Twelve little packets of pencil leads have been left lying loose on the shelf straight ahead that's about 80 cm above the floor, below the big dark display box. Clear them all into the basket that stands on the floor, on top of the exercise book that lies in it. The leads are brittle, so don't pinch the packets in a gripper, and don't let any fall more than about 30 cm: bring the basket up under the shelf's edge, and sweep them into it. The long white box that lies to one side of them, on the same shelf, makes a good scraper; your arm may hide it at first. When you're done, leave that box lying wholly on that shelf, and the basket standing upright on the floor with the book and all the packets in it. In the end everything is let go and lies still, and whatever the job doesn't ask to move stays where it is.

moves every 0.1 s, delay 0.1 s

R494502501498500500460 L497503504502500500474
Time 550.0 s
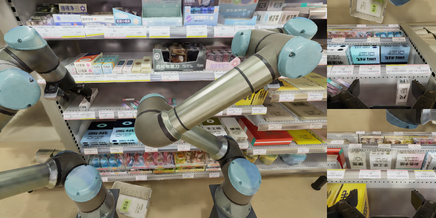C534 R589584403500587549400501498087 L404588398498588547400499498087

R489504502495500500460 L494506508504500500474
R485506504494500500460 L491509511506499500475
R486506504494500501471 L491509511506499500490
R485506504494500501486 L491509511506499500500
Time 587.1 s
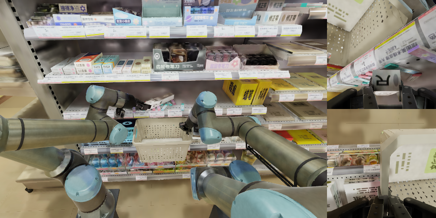C534 R530650410488591540401487498004 L475618434562554556433500574037

R490499501 L489501502500497500490
R490499501 L488501502500497500490
R489499500 L487501503500497500490
R485500500 L483501503500496500490
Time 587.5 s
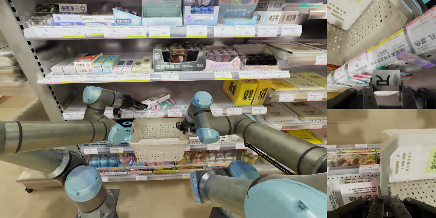C534 R526650410488591540401487498004 L470618435560554559430500571037

R485499500 L484501503500497500490
R485499500 L483501502499497501490
R485499500 L483501503499497501490
R485499500 L484500503500496500490
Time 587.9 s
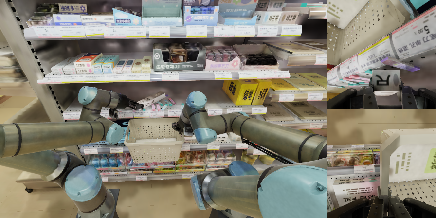C534 R520650410488591540401488498004 L464618436557555561427500568037

R490499501 L489500502
R490499500 L488501502500498500490
R489499500 L486501502500497500490
R484499500 L483501503500497500490
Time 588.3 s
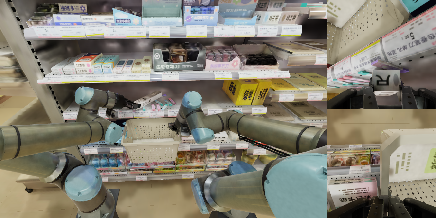C534 R515650410488591540401488498004 L458618437555555564424500565037

R485499501 L484500503500496500490
R485500500 L484501503500497500490
R486499500 L485500503500497500490
R487499500 L486500503500497500490
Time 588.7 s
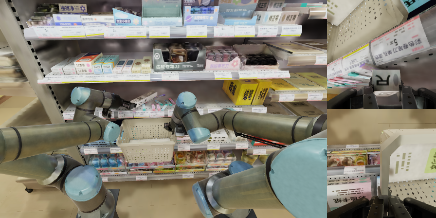C534 R510650410488591540401488498004 L453618438552554566422500562037

R489499501 L488501502
R490499500 L490500502500498500490
R491499501 L490500502
R491499500 L491500502500498500490
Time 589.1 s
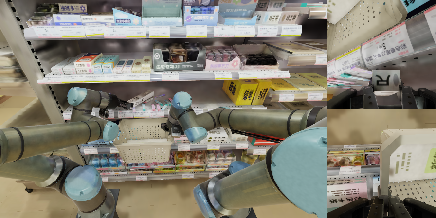C534 R506650410488591540401488498004 L449618439550555567420500560037

R492499501 L491500502
R493499500 L492500501500498500490
R494499501 L492500501
R494499500 L494500501500498500490
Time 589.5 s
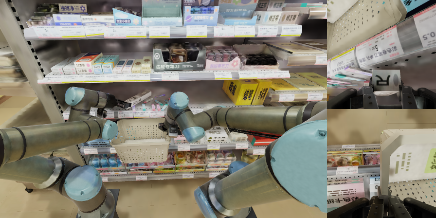C534 R503650410488591540401488498004 L446618440549555568419500558037

R494498501 L494501501
R495499500 L495500501
R496499501 L495501501
R496499500 L496500501500499500490
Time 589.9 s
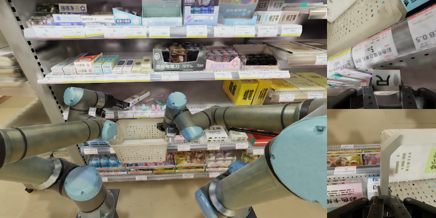C534 R501650409488591540401488498004 L444618440548555569418500557037

R497498501 L497500501
R497499500 L497500500
R497499501 L497501500
R497499500 L497501500500499500490
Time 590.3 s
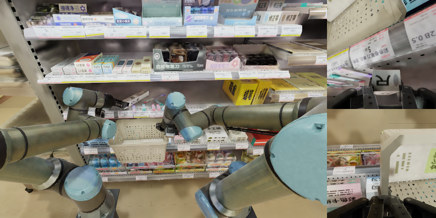C534 R500650409488591540401488498004 L443618440547555569417500556037

R497499501 L497501501
R498499501 L497500501
R497499501 L497500500
R497498500 L497500500
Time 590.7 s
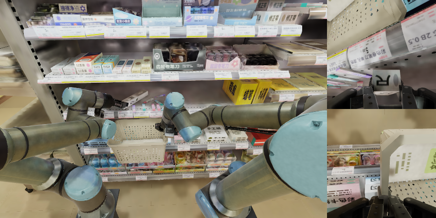C534 R499650410488591540401488498004 L441618441547555570417500556037

R497499500 L497500500
R498499501 L497500501500499500490
R498499501 L498500501
R497499501 L497501501
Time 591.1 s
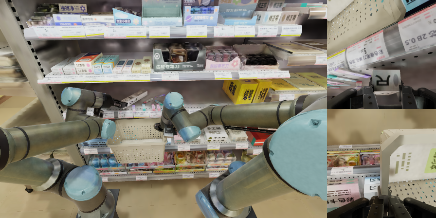C534 R498650409488591540401488498004 L440618441546555570417500555037

R498499500
hold
hold
hold
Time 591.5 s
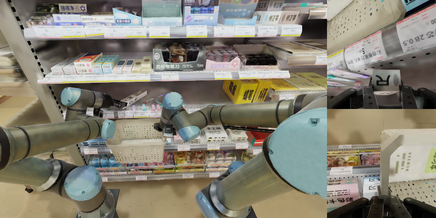C534 R498650409488591540401488498004 L440618441546554570416500555037

hold
L501502500
L501505500
R501499500 L503506500
L503505500
R503500500 L509503499
R505501500 L513502499
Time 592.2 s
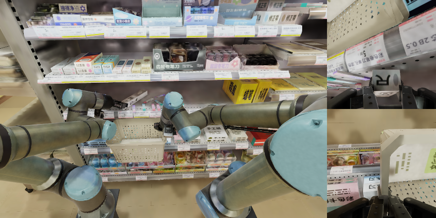C534 R498649410488591541401487499004 L441620441546554570416500555037

R506501500 L517501499
R506501500 L516499500
R506501500 L516499500
R507501500 L516500500
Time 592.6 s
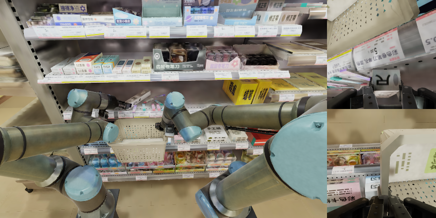C534 R500649410488591541401487499004 L447620441546554570416500555037

R507501499 L516501500
R506501499 L515500500
R508501499 L515500499
R511501500 L515500499
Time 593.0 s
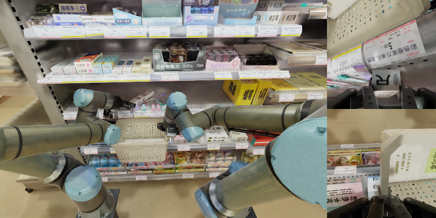C534 R502649410488591541401487499004 L452620441546555570416500555037

R513500500 L516500499
R513500500 L516500500
R513501500 L516500500
R512501500 L515500500
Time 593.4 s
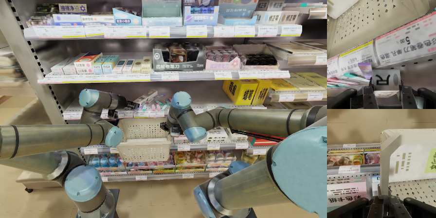C534 R507649410488591541401487499004 L458620441546555570416500555037

R513501500 L516500500
R514501499 L516500500
R516501499 L517500500
R516500500 L516500500
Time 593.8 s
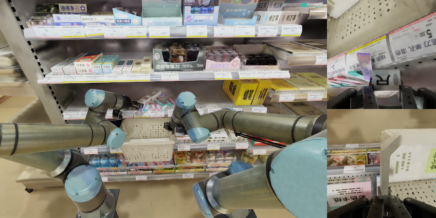C534 R511649410488591541401487499004 L464620440546554570416500555037

R516500500 L517500500
R516501500 L516499500
R516501499 L517499500
R516501500 L516500500
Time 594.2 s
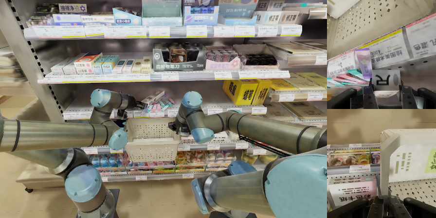C534 R517649410488591541401487499004 L470620440546555570416500555037

R511501500 L512500501
R511501500 L511499500
R512501499 L513499500
R516501500 L516500500
